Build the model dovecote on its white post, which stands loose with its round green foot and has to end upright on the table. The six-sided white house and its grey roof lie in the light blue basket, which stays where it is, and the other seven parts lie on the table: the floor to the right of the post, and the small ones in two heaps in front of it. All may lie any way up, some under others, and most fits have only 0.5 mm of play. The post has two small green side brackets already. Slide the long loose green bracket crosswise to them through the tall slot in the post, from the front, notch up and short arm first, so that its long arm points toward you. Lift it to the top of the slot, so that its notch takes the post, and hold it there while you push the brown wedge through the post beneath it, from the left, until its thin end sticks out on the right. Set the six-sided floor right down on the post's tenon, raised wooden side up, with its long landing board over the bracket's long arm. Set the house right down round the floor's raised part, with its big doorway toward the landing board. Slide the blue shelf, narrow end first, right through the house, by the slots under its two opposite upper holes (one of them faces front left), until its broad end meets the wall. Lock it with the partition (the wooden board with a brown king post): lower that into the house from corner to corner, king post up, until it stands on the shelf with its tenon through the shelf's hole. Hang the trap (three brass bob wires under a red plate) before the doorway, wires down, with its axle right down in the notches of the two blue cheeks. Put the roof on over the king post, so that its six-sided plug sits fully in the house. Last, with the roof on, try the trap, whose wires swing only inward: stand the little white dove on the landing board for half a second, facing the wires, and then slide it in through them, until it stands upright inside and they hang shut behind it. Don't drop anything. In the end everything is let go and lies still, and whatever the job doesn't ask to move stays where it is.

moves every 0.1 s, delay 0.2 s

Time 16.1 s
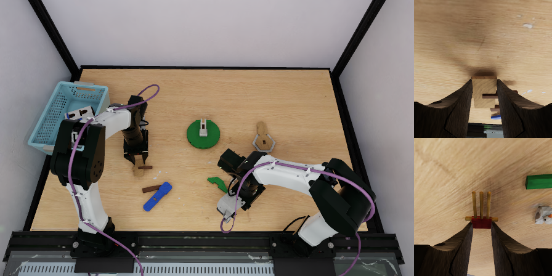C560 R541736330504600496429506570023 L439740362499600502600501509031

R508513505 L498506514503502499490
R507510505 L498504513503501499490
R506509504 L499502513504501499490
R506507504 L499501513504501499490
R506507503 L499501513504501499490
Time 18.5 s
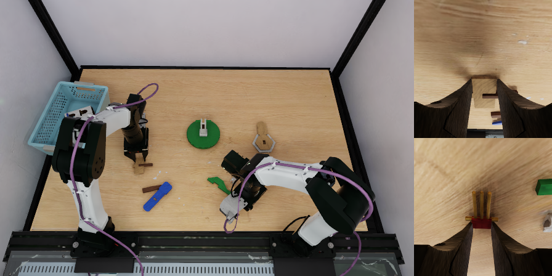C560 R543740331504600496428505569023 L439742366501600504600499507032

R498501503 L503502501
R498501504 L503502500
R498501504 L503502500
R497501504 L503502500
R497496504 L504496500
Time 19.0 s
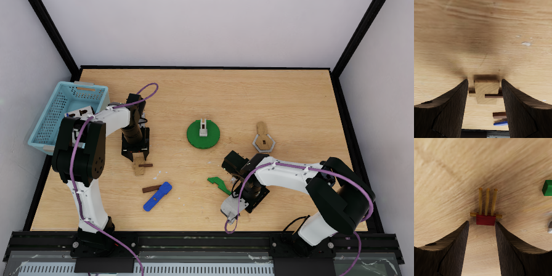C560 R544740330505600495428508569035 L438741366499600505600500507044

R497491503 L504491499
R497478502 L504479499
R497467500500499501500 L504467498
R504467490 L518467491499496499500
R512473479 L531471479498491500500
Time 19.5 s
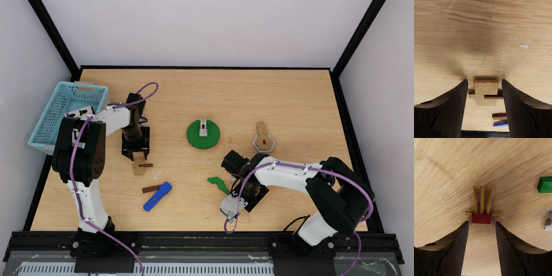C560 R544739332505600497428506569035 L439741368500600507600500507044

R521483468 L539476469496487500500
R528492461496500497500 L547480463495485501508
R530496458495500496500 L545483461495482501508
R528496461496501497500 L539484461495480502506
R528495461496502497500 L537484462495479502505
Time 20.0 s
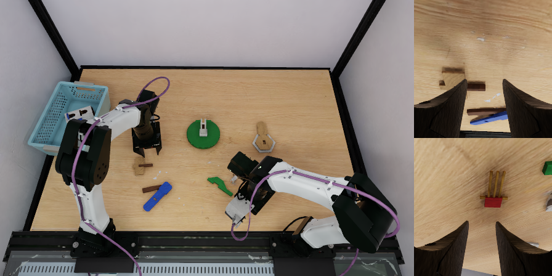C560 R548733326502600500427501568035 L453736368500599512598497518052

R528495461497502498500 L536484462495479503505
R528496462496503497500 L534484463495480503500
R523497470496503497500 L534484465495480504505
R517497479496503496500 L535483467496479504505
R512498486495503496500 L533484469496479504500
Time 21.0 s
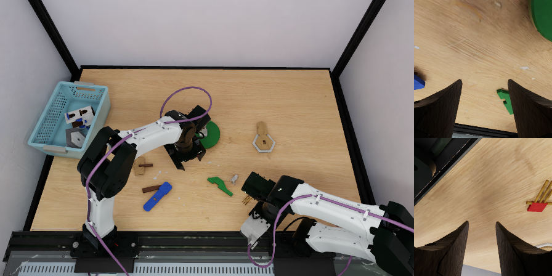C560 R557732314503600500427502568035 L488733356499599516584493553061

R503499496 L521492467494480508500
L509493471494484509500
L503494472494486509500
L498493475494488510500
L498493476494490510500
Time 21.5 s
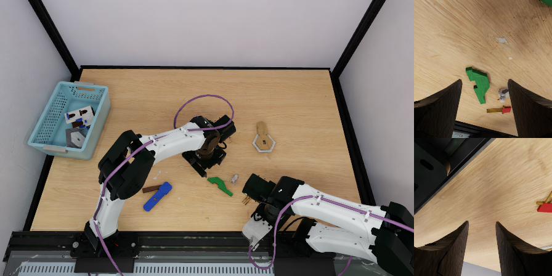C560 R559731312505600498428505570035 L504733351497599515573492568061

L497493475494492510500
L494494475494493510500
L490494476494494510500
L488494478494495510500
L488494478495496510500
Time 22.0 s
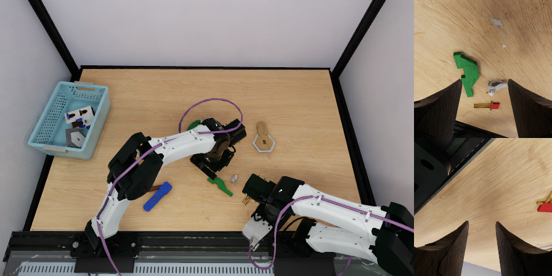C560 R559731312505600498428505570035 L511732348495599514564492576061

L488493478495496510500
L488493478495497510500
L486493479494498510500
L482494480494498510500
L480495481494499510500
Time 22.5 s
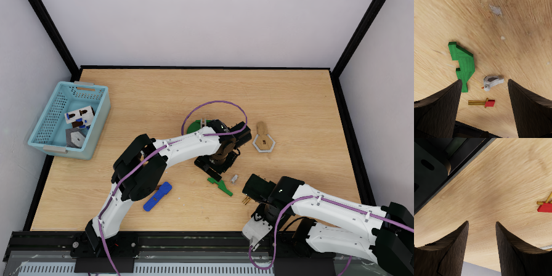C560 R559731312505600498428505570035 L514732347495599515561492579061

L479495481494500510500
L479494481494500510500
L479494481494500510500
L480495482495500510500
L482495484495501508500
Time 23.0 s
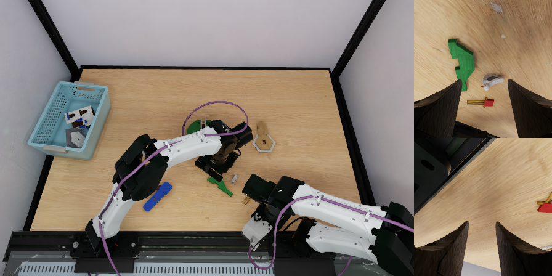C560 R559731312505600498428505570035 L514732347493599514560493580061

L484495488496501507500
L487495492497500505500
L490495495498500504500
L494496497
L497496499
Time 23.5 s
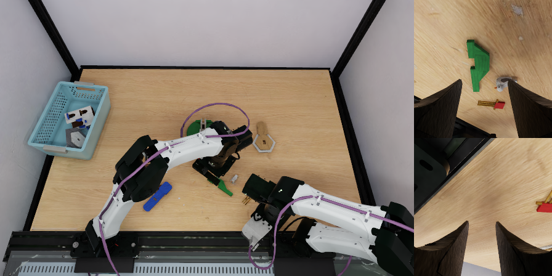C560 R558731312505600498428505570035 L511732343486599510560500580061

L500497500
L501497501
L502497501
L501497501
L502497501
L502497501
L501499501
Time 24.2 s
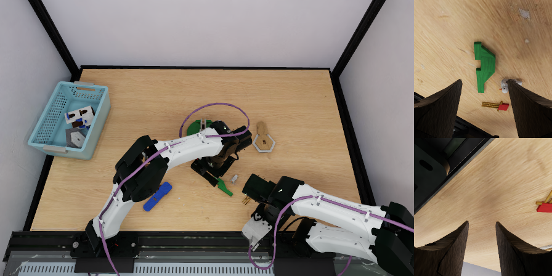C560 R558731312505600498428505570035 L509731342484598509560502580061

hold
hold
hold
L501509502500500499480
L501515504500499499480
L501519504500499499485
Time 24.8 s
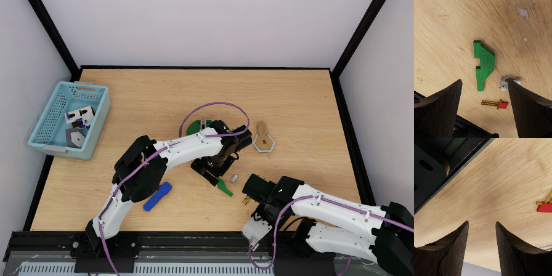C560 R558732312505600498428505570035 L509731342485598509560502580058

L498523502
L497525501
L496525500
L496525500
L495526499498499503500
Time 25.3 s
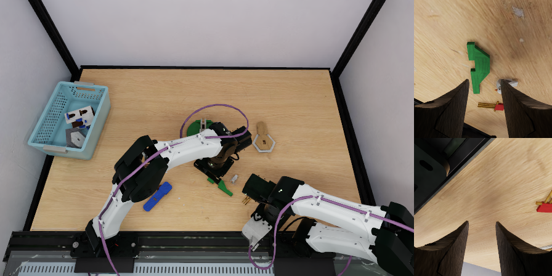C560 R558732312505600498428505570035 L511733343488599511561498580041

L495527498498499503500
L494528498498500503500
L493527498497499504500
L493524499497499504500
L494522498497499504500
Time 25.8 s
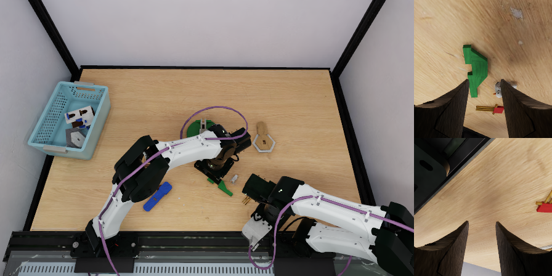C560 R558732312505600498428505570035 L511735344489599512560497580041

L494521498497499504500
L494521498497499504500
L493522498497499504500
L494520498497500504500
L495514498498500503500
L497506499
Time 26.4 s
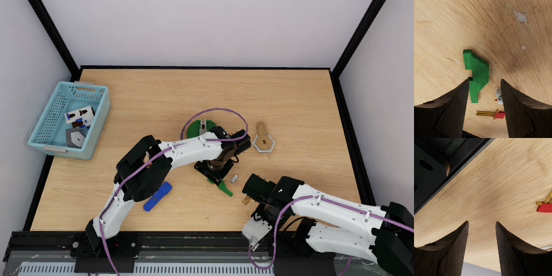C560 R558732312505600498428505570035 L511739343488599511560498580041

L498502499
L498501499
L498501499
L498501499
L498501499
L498501499
L498501499
L498501499
L498501499
L498501499
L498501499499500500460
L498501499499500500460
L496501497499500501472
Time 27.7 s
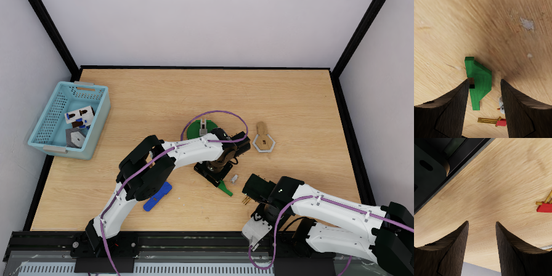C560 R558732312505600498428505570035 L510741344487599511560500580035

L496501497498500502480
L496501497498500502480
L496501497498500502480
L497489496
L498478494
L498467494
L501456496
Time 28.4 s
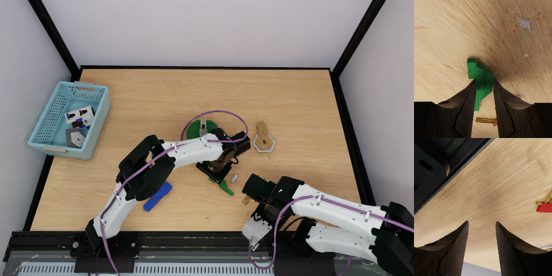C560 R558732312505600498428505570035 L511741344487599511560499580021

L506460499
L507467500502501497490
L505475499502501497490
L506477500502501496490
L508477502503501495490
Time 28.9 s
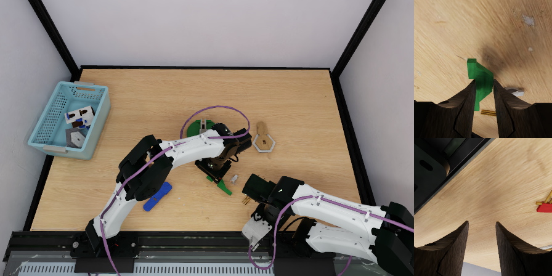C560 R558732312505600498428505570035 L509736342482598508560505580021

L508477502503501495490
L508478502503501495490
L508481503503500495490
L505488502502500497490
L502498500
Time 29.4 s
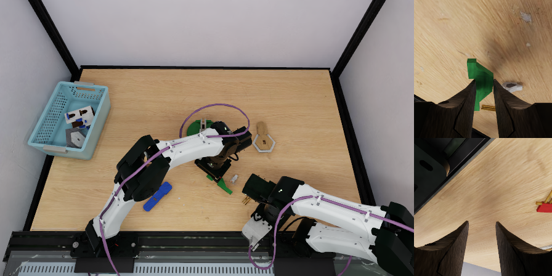C560 R558732312505600498428505570035 L510731343485598510560501580021

L500504499
L500506499
L500506499
L500505499
L500505499
L500505499
L500505499
L500505499
L500505499
R486496503505502505500 L493505498494504500490
R472493506511505510500 L486505496488508499490
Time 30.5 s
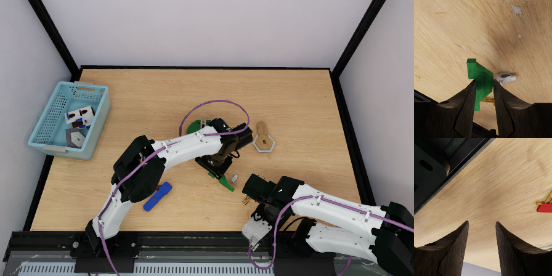C560 R558732312505600498428505570035 L510729343486598511560500580021

R461485507515508513500 L481504495485511498490
R455476510517512515500 L478504493483513498490
R457471513517514515500 L476505493483512499490
R454466515518516516500 L476504489482513499490
R454466514519516516500 L477504487481514499490
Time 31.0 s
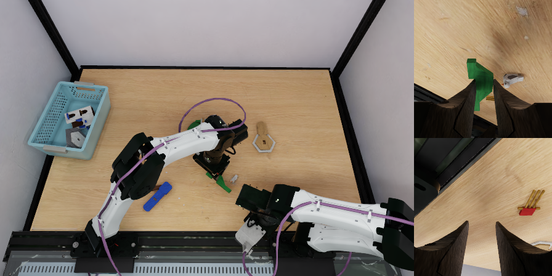C560 R550730310498600506427495568035 L508730343489599502566506575021

R460470512517515515500 L478505487483513499490
R457470513519516517500 L475505487481514499490
R456470514520517519500 L474503486480515498490
R452472515523517521500 L478502487483512499490
R450474514524517524500 L484501490488508499490
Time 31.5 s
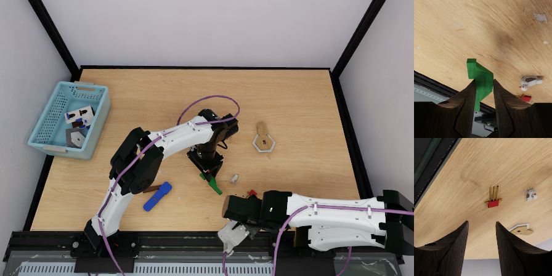C560 R537722311487596523435474572035 L502730341490599487576516563021

R452477515524518525500 L490499492492504499490
R453479516525518527500 L494498493494503499490
R454481516525518528500 L494498495495501500490
R454482515525518529500 L494499495496501500490
R458486515525518530500 L494499497497500500490
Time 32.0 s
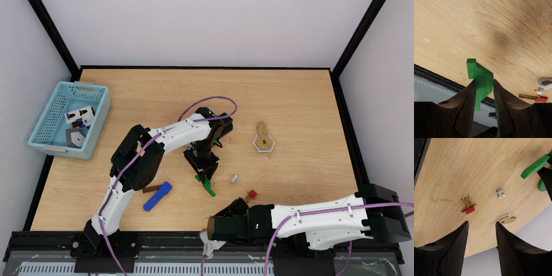C560 R524720312478586547448449569035 L498731340489597479581521555021

R461489514525517530500 L495500498
R465491513524516529500 L496500499
R471493512522515527500 L498500499
R475491512519514525500
R482488510515511522500
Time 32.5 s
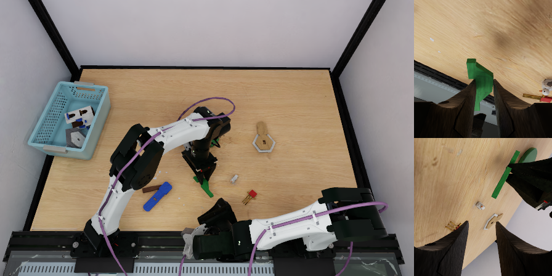C560 R511723314469564570469423556035 L497731339489596476581523553021

R485487509513510520500
R487488507512509519500
R488491506512509517500
R489492506512509516500
R489492506512508516500
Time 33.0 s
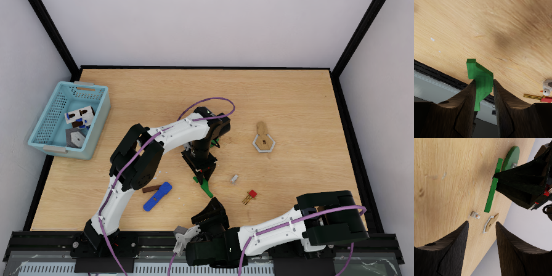C560 R506724316466552579482414548035 L497731339489596476581523553021

R490490506511508516500
R492488505509507515500
R495487505507506513500
R496486504506506512500
R497487504506505510500
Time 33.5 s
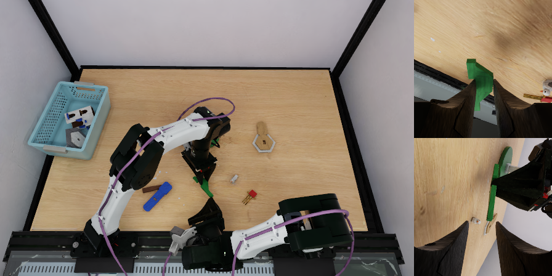C560 R504726317466544583488411543035 L497731339489596476581523553021

R499489503505505508500
R499492502504503506500
R500495502502502503500
R500498501
hold
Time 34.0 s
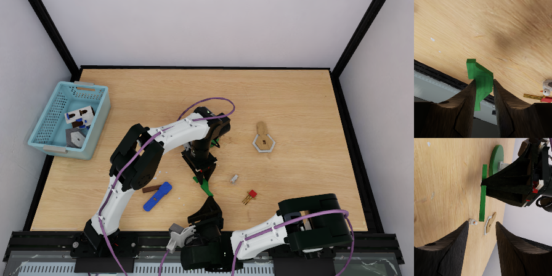C560 R503723317466537586498408539035 L497731339489596476581523553021

hold
hold
R500504507500500499495
R499506512500500500495
R499508515
R499509516
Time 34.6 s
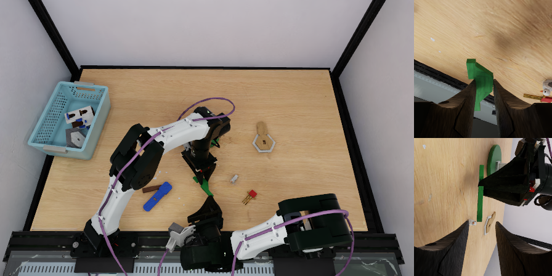C560 R503723318466536587500408538033 L497731339489596476581523553021

R497508514
R495507512499497500500
R495507511499497500500
R495508511498497499500
R494508510498497499500
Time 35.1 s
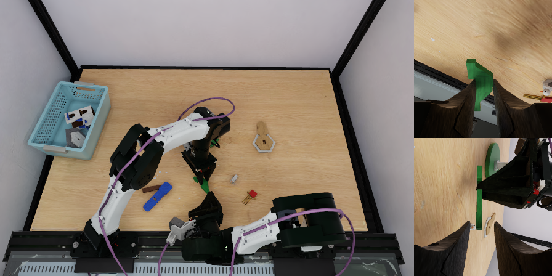C560 R504725323467533588502407536031 L497731339489596476581523553021

R494507507497496499500
R495506504497496499500
R496506502497496498500
R496505502497497498500
R497505502497497498500
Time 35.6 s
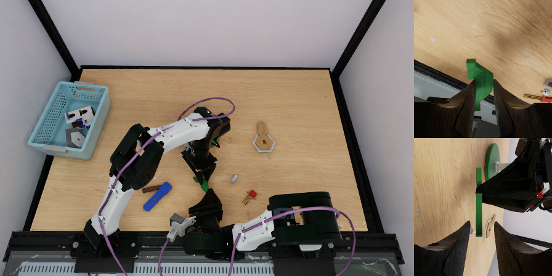C560 R503726325466532588503407535031 L497731339489596476581523553021

R497506502497497498500
R498505501498498498500
R498504500
R499502500
hold
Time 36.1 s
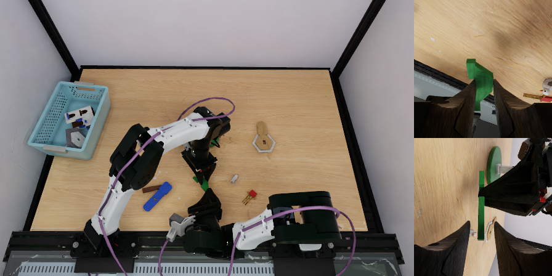C560 R502727325465535587501407537031 L497731339489596476581523553021

hold
hold
hold
R500499500500500501470
R500499500500500501470
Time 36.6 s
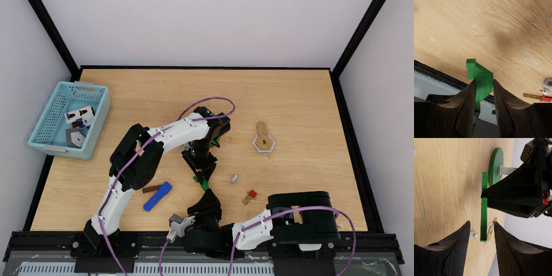C560 R502727325465535587500407538031 L497731339489596476581523554021

R500499500500500501481
R500500500500500500494
R500500500500500500494
R500500500500500500494
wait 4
L500500500499500500514
L500500500499500500514
L500500500500500500513
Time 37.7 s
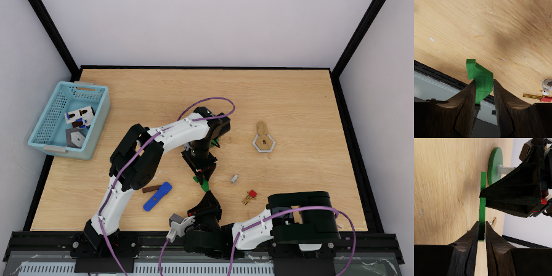C560 R502727325465535587500407537008 L497731339489596476581523554021

hold
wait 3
L499491504
L499482509
L498473513
L497469516
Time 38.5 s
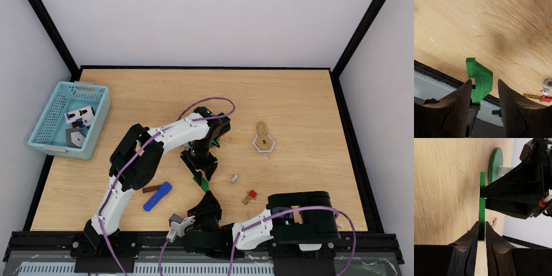C560 R502727325465535587500407538008 L497730339489596476581523554034

L493480510
L491491503496501503500
L491502498495501504500
L493505498496502503500
L496505500497501502500
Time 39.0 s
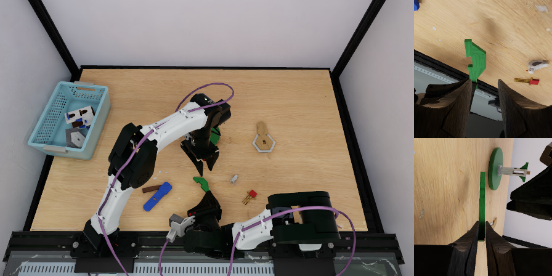C560 R502727325465535587500407538008 L498721343492597478581519555034

L497506502498501502500
L497506502
L498506502
L498505500
L499503500
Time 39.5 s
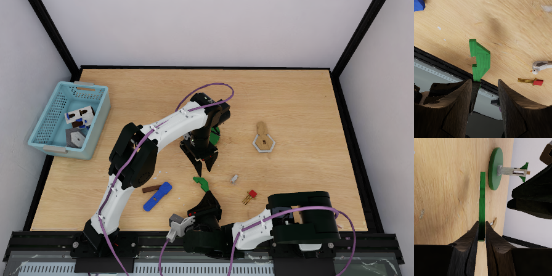C560 R502727325465535587500407538008 L497721343490597476581522554034

hold
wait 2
L500499499503508498500
L499499499505515496500
L497499499508522494506
L495498499510525493506
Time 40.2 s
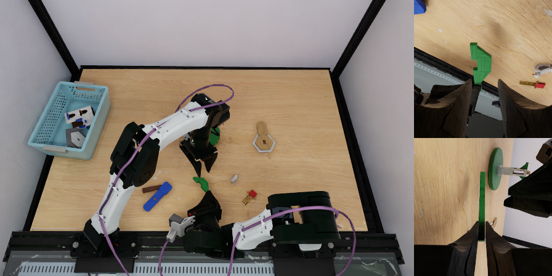C560 R502727325465535587500407538008 L496722343489596475583522552034

L492493499512527491508
L492487500514529489500
L488486500515529489506
L484487501515529489500
L480491501515529489505
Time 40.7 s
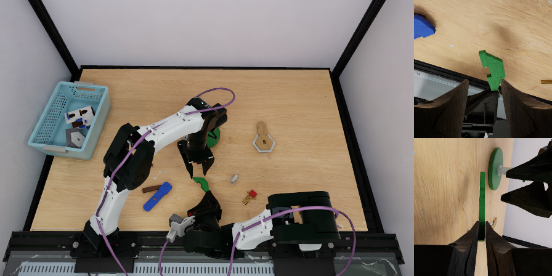C560 R502727325465535587500407538008 L492723342490598483594515530043

L477494501514529489500
R500495504497504507494 L476496502515529489506
R500490509494509513494 L476497504515529489500
R503487512491513519494 L476499506515529489506
R503483513489516524494 L477501507516529489500
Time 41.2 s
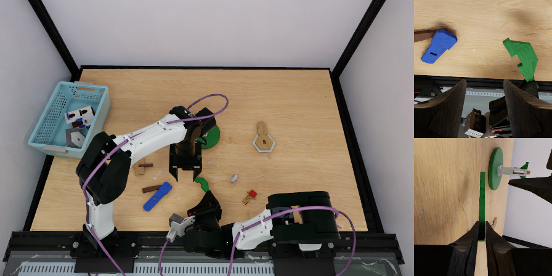C560 R503727326466535587502408539008 L481720337498600495600502495051

R502483512489516527494 L478503507516529489505
R503486511488516527494 L480503507516529488500
R504490512488515526494 L482503508515529488506
R503491513487515526494 L484504508515529488500
R501491514487515527494 L486505507514529488506
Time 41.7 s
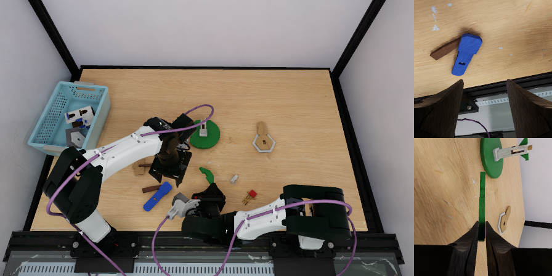C560 R506723332475536590531415543008 L470721335506600503594496468057

R498490514487514527494 L488505506514529487500
R496491515487514527494 L489505506514530486500
R495491516487514527494 L490505506514530486500
R493491518487514528494 L491505505514531486500
R491491519487514528494 L492505505514531487500
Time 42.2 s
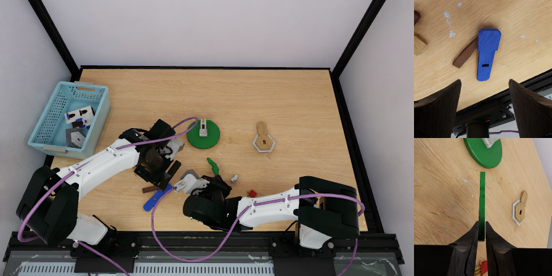C560 R509721339484541590561432541008 L460724334517598509580492440063

R489490520487513528494 L493506504514531487500
R487490521487513528494 L493506504514531487500
R484489523487513528494 L493506504514532487500
R482490525487513528494 L494506504514532486500
R480492526488512527494 L495506504513531487500
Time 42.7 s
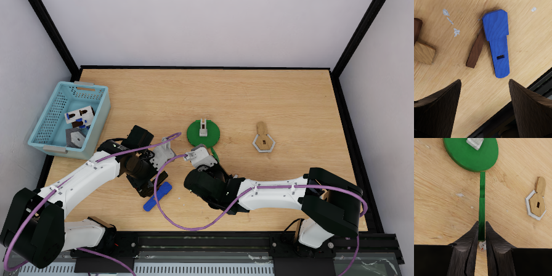C560 R509719348491547588584457532008 L452726333530595511557491418063

R480496523488511524494 L497505503513529487500
R482501517489508519494 L500504503512526488500
R482501513490506516494 L505502502509519490500
R482499510492504514494 L509501502507514492500
R483498509493503512494 L511500500505509494500
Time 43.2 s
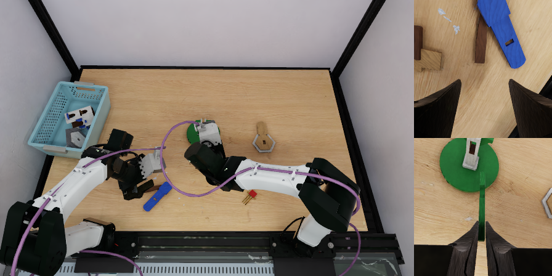C560 R506716359493553584597484519008 L446729333542590509532495405063

R485498508494502511494 L509501500503506494500
R486498507494502509494 L509501499503504495500
R486497507495502509494 L508501499502503495500
R486497507495502509494 L507501500502502496500
R486496507496502508494 L506499503503501496500
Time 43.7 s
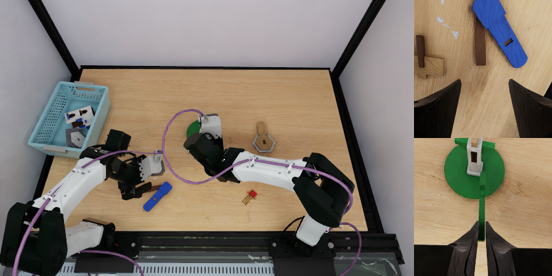C560 R503716363492557582599495513008 L447729333545589508523496403063

R488497504496501507494 L504499504503500497500
R489497502497500505494 L502499503
R490497499497499504494 L501499502
R491497499497498504494
R491497500498498504494
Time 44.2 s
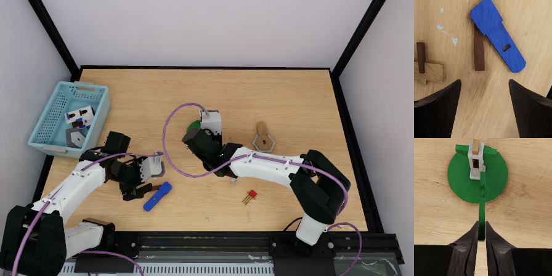C560 R502716365493558581600499510008 L449729333549587509522498402063

R491497500498498504494
R492496500499499503494
R494497500
R497499500
R499502499
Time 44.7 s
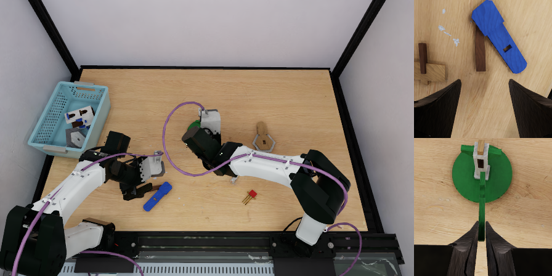C560 R500715365490559580599502511008 L449729333549586510522498402063

R501502499
hold
hold
hold
L502509503499499501472
